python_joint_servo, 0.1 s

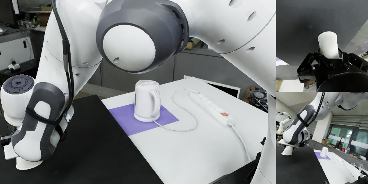R joints 61 54 -22 -98 1 172 51, 586 474 120, 46 8 -88, 0 100 10, 71. Camera -142 438 650, 78 -44 -45, -49 -87 0
arm.servo_j([1.069, 0.947, -0.381, -1.702, 0.016, 2.996, 0.891])
arm.gripper.move(0.071)

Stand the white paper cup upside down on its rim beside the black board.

arm.servo_j([1.239, 1.134, -0.564, -1.591, -0.013, 3.090, 0.985])
arm.gripper.move(0.030)
